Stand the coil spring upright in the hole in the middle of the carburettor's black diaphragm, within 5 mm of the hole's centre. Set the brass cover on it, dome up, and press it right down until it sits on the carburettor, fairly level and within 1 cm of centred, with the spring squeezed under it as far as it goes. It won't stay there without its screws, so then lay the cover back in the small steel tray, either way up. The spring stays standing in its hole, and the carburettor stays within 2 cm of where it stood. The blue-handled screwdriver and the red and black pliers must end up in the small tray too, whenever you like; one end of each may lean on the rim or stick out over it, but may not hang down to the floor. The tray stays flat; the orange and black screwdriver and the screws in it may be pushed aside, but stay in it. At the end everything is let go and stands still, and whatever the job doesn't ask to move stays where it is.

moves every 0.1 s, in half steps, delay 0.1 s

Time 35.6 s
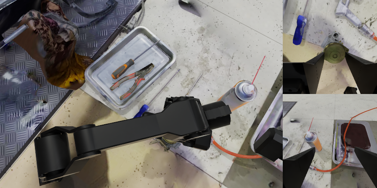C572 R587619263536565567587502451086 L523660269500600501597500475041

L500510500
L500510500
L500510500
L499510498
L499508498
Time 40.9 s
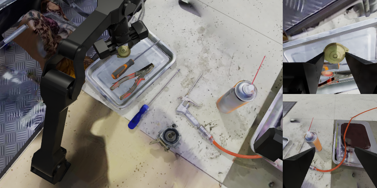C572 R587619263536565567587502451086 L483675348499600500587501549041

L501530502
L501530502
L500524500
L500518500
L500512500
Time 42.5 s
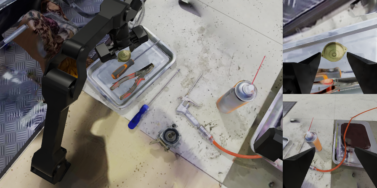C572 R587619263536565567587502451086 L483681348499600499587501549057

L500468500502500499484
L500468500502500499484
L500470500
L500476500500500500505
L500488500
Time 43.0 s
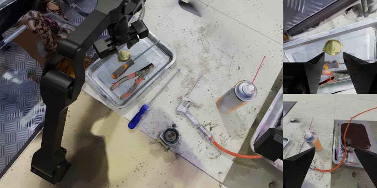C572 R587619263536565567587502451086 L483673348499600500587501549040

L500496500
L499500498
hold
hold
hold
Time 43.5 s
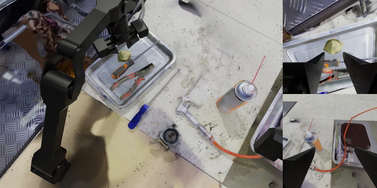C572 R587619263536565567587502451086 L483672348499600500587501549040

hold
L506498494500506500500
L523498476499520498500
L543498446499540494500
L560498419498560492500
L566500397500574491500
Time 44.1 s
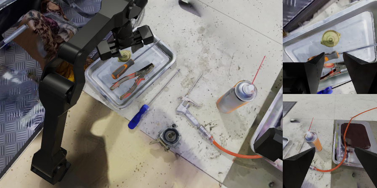C572 R587619263536565567587502451086 L491671339502600499596498526040

L563502378499580489500
L554506370499584489500
L543508367499584489500
L529510374500578488500
L515510391500566488500
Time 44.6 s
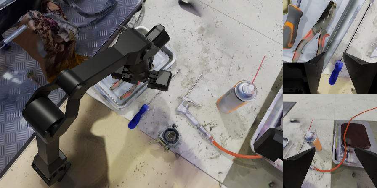C572 R587619263536565567587502451086 L503672310510599494592489463040

L505512415500550491500
L501508449500530496500
L500504479501512497500
hold
hold
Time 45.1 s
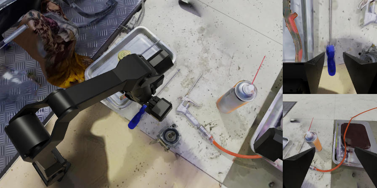C572 R587619263536565567587502451086 L504673295513599491576484437040

hold
hold
L498512497498496501500
L495522496500490500500
L496526493500488500500
L498526497500494500500
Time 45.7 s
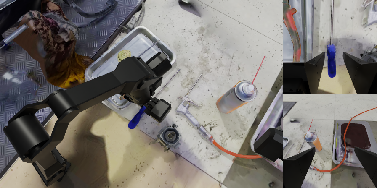C572 R587619263536565567587502451086 L503677294514599491579484441040

L500528500
L503530501
L500526500
L500518500
L500512500
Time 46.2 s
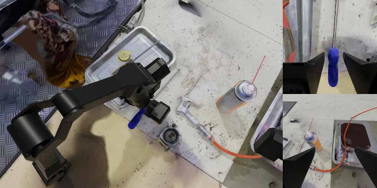C572 R587619263536565567587502451086 L504682294514599491579484441040

L500508500500500500460
L500502500500500500460
L500502500500500500475
L500502500500500500479
L500500500500500500479
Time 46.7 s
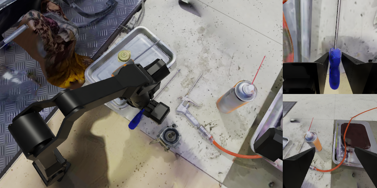C572 R587619263536565567587502451086 L503683294514599491579484441022

L500500500498500501479
L500488500
L499476498
L500470500
L502468499
L500468500
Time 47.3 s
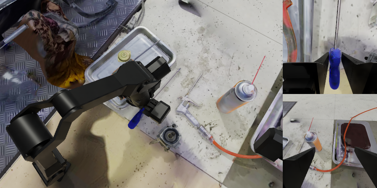C572 R587619263536565567587502451086 L503679294513599491579484441022

L500468500
L500470500
L500474500
L500486500
L503494501
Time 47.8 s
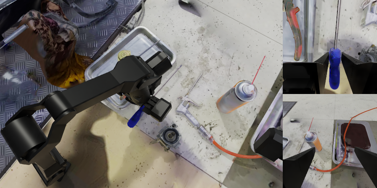C572 R587619263536565567587502451086 L503672294513599491579484441022

hold
hold
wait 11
L497500511502500499490
L484498541506502499490
L471494580512506500490
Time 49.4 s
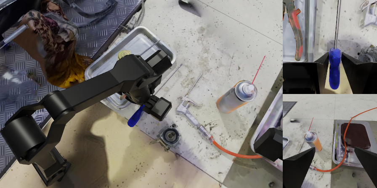C572 R587619263536565567587502451086 L503672296514599491579484441022

L454492615517510502490
L432494634518512504490
L416494638519512505490
L404494629518512508490
L404494608517510509490
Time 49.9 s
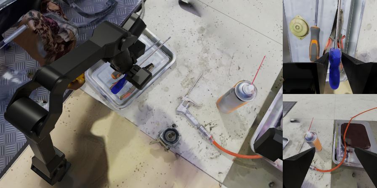C572 R587619263536565567587502451086 L487671325512599503574494433022

L419494581511508508490
L449496549506506506490
L478498519
L497500504
hold
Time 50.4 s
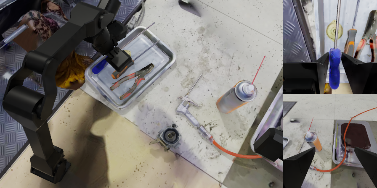C572 R587619263536565567587502451086 L473670340507599509570502428022

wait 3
L500512500
L498524501
L500526500
L500526500
L500530500
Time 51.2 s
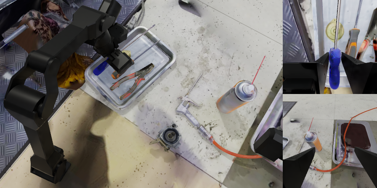C572 R587619263536565567587502451086 L473674340507599509570502428022

L501532502
L501526502
L500518500
L500512500
L500506500500500500515
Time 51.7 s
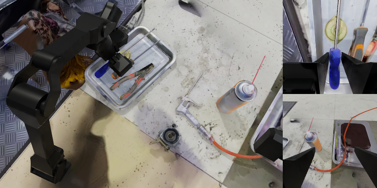C572 R587619263536565567587502451086 L473680340507599509570502428022

L500502500500500500515
L500500500500500500514
hold
hold
hold
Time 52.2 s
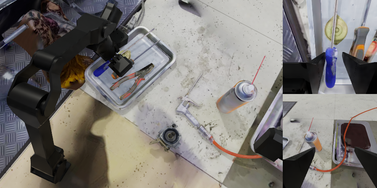C572 R587619263536565567587502451086 L473681340507599509570502428036

L500488500
L500476500
L499470498
L499470498
L499470498500500500514
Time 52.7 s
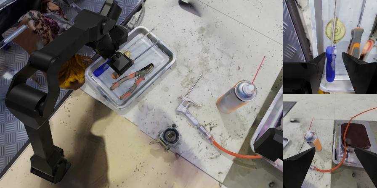C572 R587619263536565567587502451086 L473676340507599509570502428036

L500470500500500500514
L502468499502500499509
L499470498
L500470500
L500470500
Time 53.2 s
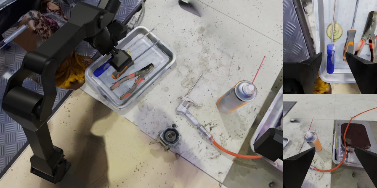C572 R587619263536565567587502451086 L473668340507599510570502428051

L500482500
L499494498
hold
hold
hold
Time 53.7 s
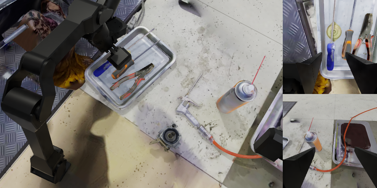C572 R587619263536565567587502451086 L473666340507599510570502428051

hold
hold
hold
hold
hold
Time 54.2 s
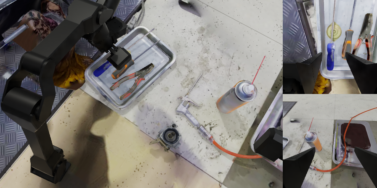C572 R587619263536565567587502451086 L473666340507599510570502428051

hold
hold
hold
hold
hold
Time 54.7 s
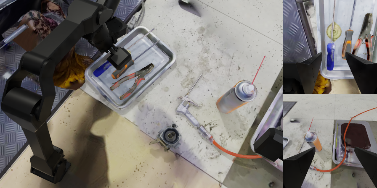C572 R587619263536565567587502451086 L473666340507599510570502428051

done
